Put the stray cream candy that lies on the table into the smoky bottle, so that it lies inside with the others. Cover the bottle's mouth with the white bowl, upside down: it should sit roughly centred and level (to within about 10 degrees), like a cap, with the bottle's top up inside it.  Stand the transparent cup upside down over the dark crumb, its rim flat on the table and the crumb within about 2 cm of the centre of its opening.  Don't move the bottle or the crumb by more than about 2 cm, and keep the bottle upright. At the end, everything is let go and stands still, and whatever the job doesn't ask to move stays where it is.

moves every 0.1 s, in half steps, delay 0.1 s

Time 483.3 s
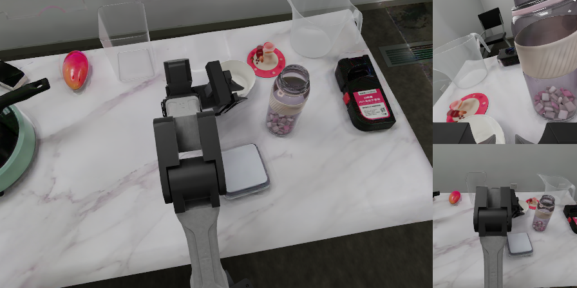C563 R515691381591521535528531409026

R508502499
hold
hold
hold
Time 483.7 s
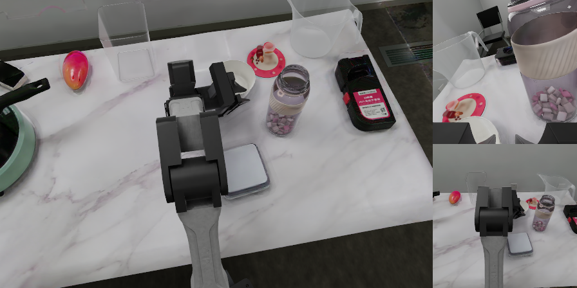C563 R516691381591522535527531409026

hold
R500496500
R500496500
hold
R500496500
R500496500
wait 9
R500496500500502500474
R500496500500502500474
R500494502502500500489
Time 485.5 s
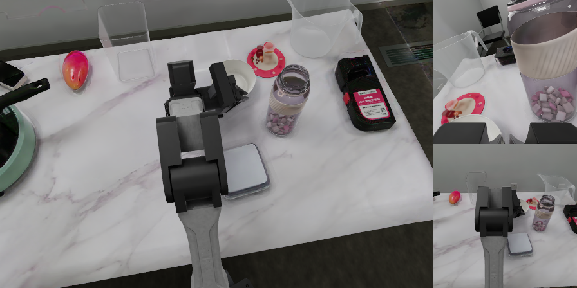C563 R516692380591522534527530409005

R499494504502500500495
R499494504502500500495
R500496502500500500495
R500496502
